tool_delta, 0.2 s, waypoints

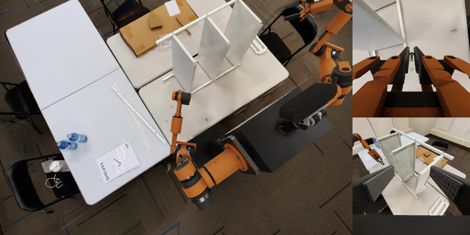R 580 768 773, -81 57 14, 17 0 98, 70. L 68 1197 453, 25 92 31, 39 20 -90, 10. Camera 1400, 0 97 25, 100 0 0

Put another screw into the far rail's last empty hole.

R500500500500500500502 L500448468509511489494
